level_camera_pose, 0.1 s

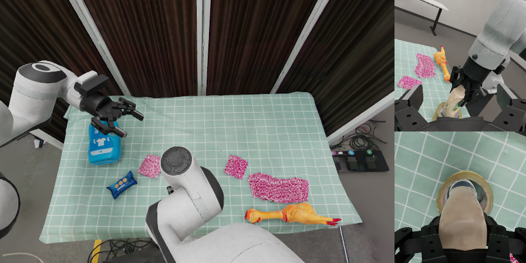R -44 761 140, 3 100 1, -93 3 -37, 38. L -209 577 293, 85 23 -47, -35 -42 -84, 85. Camera 890, -2 90 43, 100 2 0
R489690285503600501407503463038 L448644323585523453465458416085

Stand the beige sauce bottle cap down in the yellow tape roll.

R488693285500600500407500463000
